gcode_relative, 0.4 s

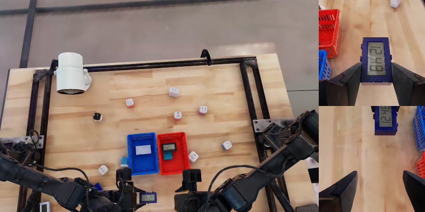R -193 -84 124, 3 58 -81, 100 -4 0, 51. L -175 37 100, -3 -77 -63, -100 4 0, 33. Camera -152 -25 942, 33 -2 -94, -8 -100 0

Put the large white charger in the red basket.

T1 G91 G1 X-18.9 Y-44.2 Z-6.1 A-10.1 B3.6 C-7.9 S46.4
T2 G91 G1 X28.4 Y47.2 Z-1.9 A3.1 B-0.4 C-11.3 S0.0
